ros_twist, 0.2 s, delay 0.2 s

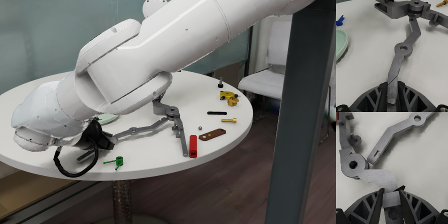R 436 -40 77, -13 22 -97, 87 49 -1, 24. L 437 161 20, 5 -86 -52, -99 1 -12, 12. Camera -180 770 465, 53 -75 -39, -82 -58 0

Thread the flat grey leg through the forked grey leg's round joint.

right_twist: {linear: {x: 0.000, y: 0.001, z: 0.000}, angular: {x: -0.01, y: 0.01, z: 0.00}}
right_gripper: {position: 0.000}
left_twist: {linear: {x: 0.003, y: 0.036, z: -0.004}, angular: {x: -0.05, y: 0.00, z: -0.06}}
left_gripper: {position: 0.000}
